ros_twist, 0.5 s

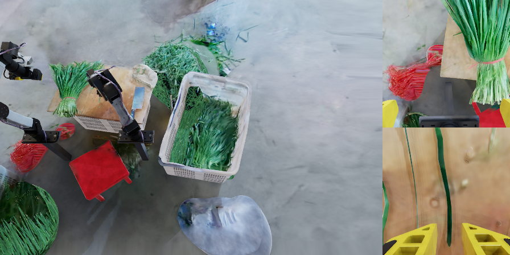R 282 -89 25, 23 -3 -97, -14 -99 0, 21. L 243 277 252, 24 0 -97, -1 -100 0, 93. Camera -618 -603 1333, 46 0 -89, -1 -100 0

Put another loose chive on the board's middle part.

right_twist: {linear: {x: -0.019, y: -0.090, z: 0.102}, angular: {x: -0.05, y: -0.02, z: -0.10}}
right_gripper: {position: 0.022}
left_twist: {linear: {x: 0.000, y: 0.000, z: 0.000}, angular: {x: 0.00, y: 0.00, z: 0.00}}
left_gripper: {position: 0.094}
